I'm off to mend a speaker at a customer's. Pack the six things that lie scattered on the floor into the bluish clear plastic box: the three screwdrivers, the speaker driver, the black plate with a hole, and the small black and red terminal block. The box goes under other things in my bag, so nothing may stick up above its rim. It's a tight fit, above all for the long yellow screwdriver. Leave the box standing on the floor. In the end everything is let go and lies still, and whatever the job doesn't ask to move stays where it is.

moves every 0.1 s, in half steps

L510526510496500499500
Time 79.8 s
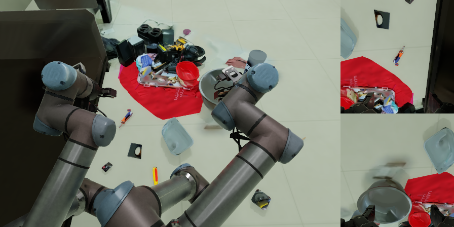C556 R557668380501588547400499504087 L425665384501587550400499505087

L538600535485502499500
L571706557469504498500
L568694552471504500500
L587786546457504500500
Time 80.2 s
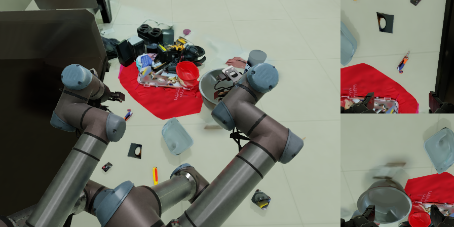C556 R557668380501588547400499504087 L431682390502591542400500506087

L565726528467502500500
L573806499455502501500
L553738489465502501500
L554800452456502503500
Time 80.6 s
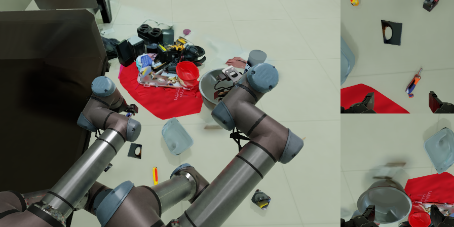C556 R557668380501588547400499504087 L439714392502596526400501507087

L536728454465500501500
L530764418458500502500
L518694429468500502500
L510700408466500503500
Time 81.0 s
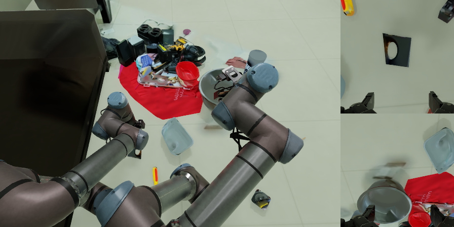C556 R557668380501588547400499504087 L443741385502599512400501507087

L503664414472500504500
L501620433478500502500
L499578453486500503500
L501542473492500502500
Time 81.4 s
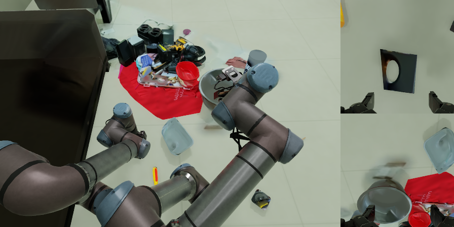C556 R557668380501588547400499504087 L443759376500600502400500506087

L502520487
L501510494
L502504498
hold
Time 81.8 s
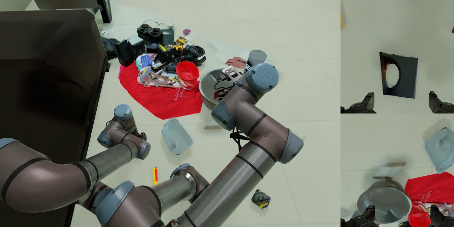C556 R557668380501588547400499504087 L443761375500600500400500506087

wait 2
L502524489
L502566471
L502586461
L501574465
L501552473
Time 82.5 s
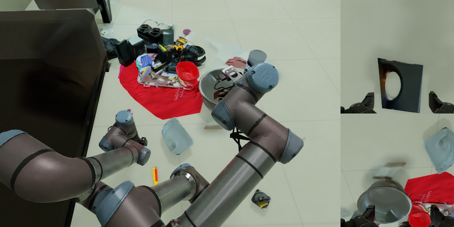C556 R557668380501588547400499504087 L443768372500600500400500506087

L499530484
L500514492
L499506496
hold
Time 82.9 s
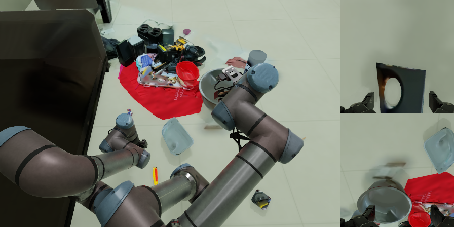C556 R557668380501588547400499504087 L443772370500600500400500507087

hold
hold
L500500500500500500476
L500500500500500500476
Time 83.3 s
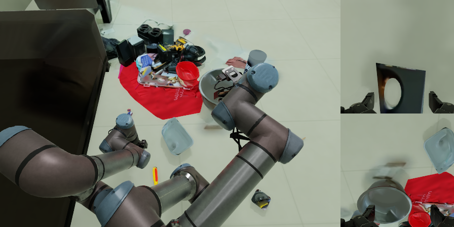C556 R557668380501588547400499504087 L443772370500600500400500506087

L500500500500500500476
hold
L500500500500500500487
L500498498500500500491
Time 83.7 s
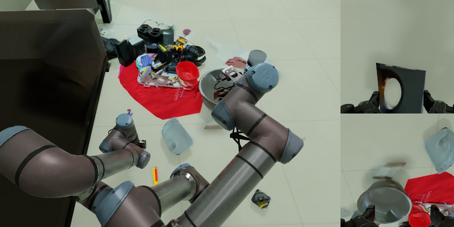C556 R557668380501588547400499504087 L443772370500600500400500506072

L500498500500500500492
L500498500500500500492
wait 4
L500490500
L500480500
L500468500
L500460500
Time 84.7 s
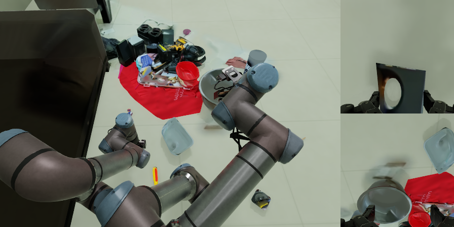C556 R557668380501588547400499504087 L443770369500600500400500506072

L500456500
L502458502
L502470502
L502480502
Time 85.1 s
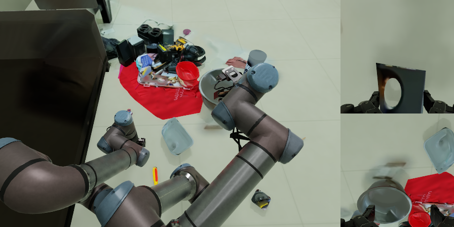C556 R557668380501588547400499504087 L443765369500600500400500506072

L500490500
L500494500
hold
hold
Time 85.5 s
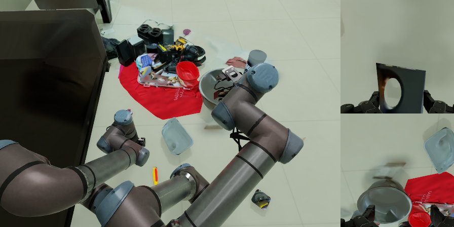C556 R557668380501588547400499504087 L443764369500600500400500506072

hold
hold
L526490515500512500490
L591464547500542500490
L685428577500582500490
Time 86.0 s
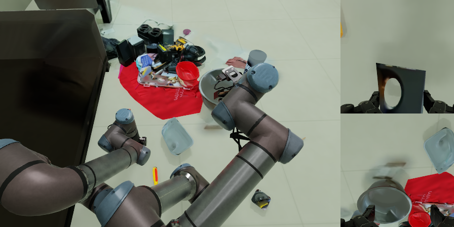C556 R557668380501588547400499504087 L445763370500600500400500509072

L782392592500620500490
L747404573500604500490
L687428548500578500490
L716420528500588500490
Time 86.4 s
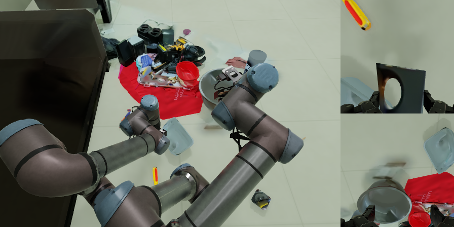C556 R557668380501588547400499504087 L473752381500600500413500549072

L737412509500594500490
L699426505500580500490
L676434495500570500490
L615458493500546502490
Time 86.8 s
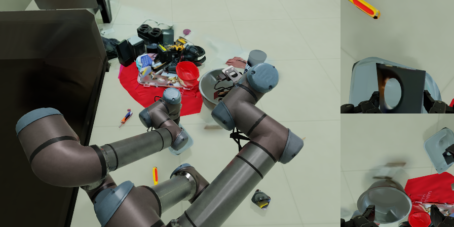C556 R557668380501588547400499504087 L499742382500600500436500577072

L570476494500528502490
L538488496500516502490
L518496498500508500490
L508500498
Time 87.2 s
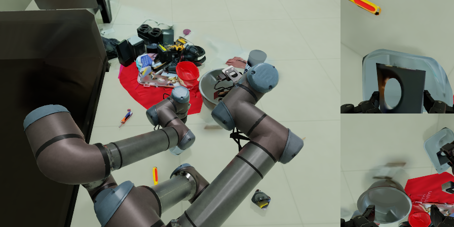C556 R557668380501588547400499504087 L506739382500600500444500583072

hold
hold
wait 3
L502520502
L507568505
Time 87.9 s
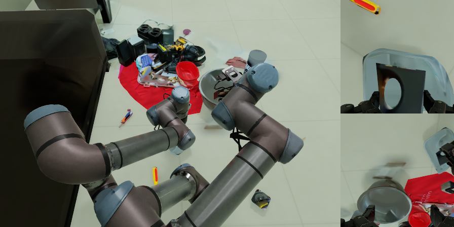C556 R557668380501588547400499504087 L506740382500600500444500583072

L507626507
L505674505
L498694500
L491670498
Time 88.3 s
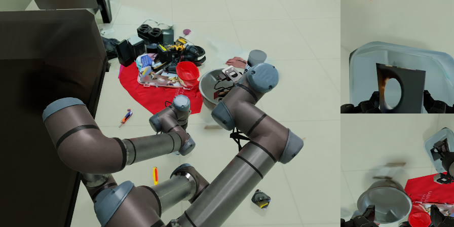C556 R557668380501588547400499504087 L507755383500600500444500583072

L491622496
L491574496
L493540497
L496518499
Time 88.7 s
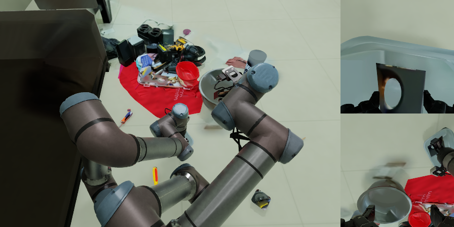C556 R557668380501588547400499504087 L507769382500600500444500583072

L496508501
L498504500
hold
hold
hold
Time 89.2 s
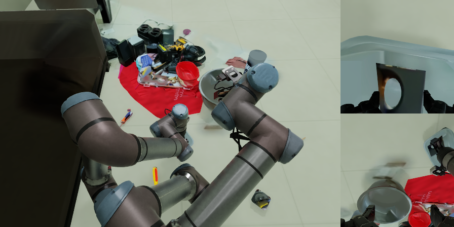C556 R557668380501588547400499504087 L506770382500600500445500583072

L498500500500500502514
L498500500500500502510
L498500500500500502510
L498498500500500500510
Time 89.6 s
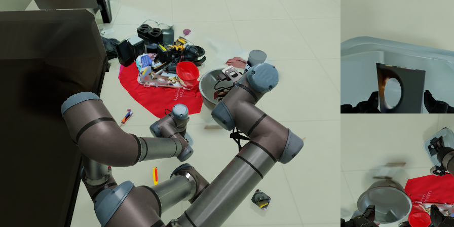C556 R557668380501588547400499504087 L506770382500600500444500583075

L500486502500500500506
L500474502
L500462502
L502454502
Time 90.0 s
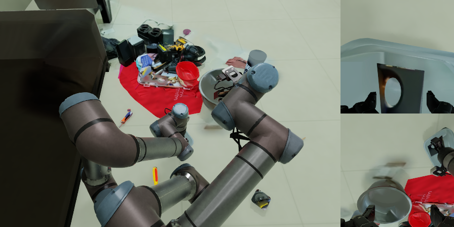C556 R557668380501588547400499504087 L506768382500600500444500583082

L500454502
L500452502
L500452502
L500450502
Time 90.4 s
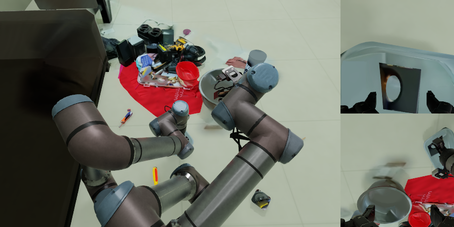C556 R557668380501588547400499504087 L506764382500600500445500583082

L500448502
L500450502
L502450502500500500490
L502450502500500500490
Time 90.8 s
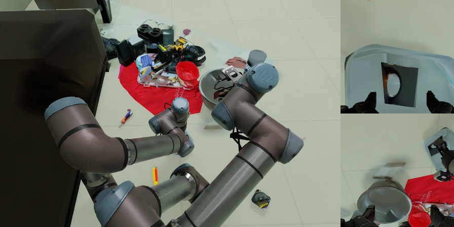C556 R557668380501588547400499504087 L506757382499600500445500583082

L502458502500500500490
L500468502
L500480502
L500488502
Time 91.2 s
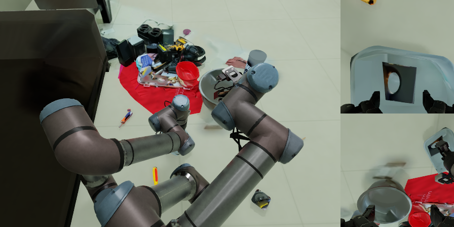C556 R557668380501588547400499504087 L506754382499600499445500583071

L500492502
L500494502
L502494502
L502496502
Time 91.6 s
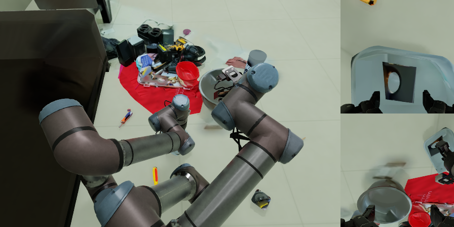C556 R557668380501588547400499504087 L506753382499600500445500583071

hold
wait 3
L482498504500496500500
L435494513500484500500
L365492519500464500500
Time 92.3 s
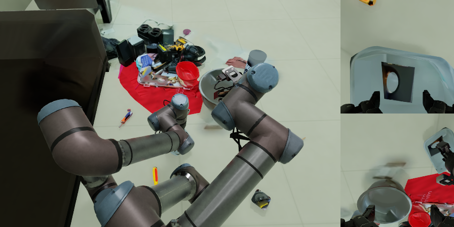C556 R557668380501588547400499504087 L504752383500600500443500582071

L283492517500444500500
L209492502500422500500
L254496495500434500500
L218500465500422500500
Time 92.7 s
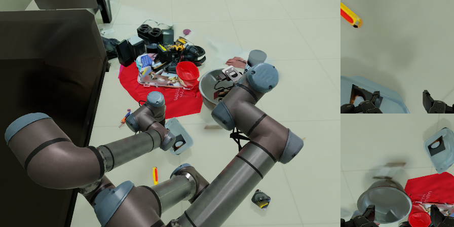C556 R557668380501588547400499504087 L475751385500600500423500564071

L293504464500442500500
L256510433500430500500
L230518397500416500500
L281518407500430500500
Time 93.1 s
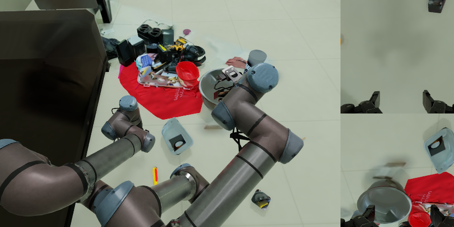C556 R557668380501588547400499504087 L450751380500600500410500544071

L271526375500422500500
L285534354498420500500
L335530378498436500500
L349534367498436500500
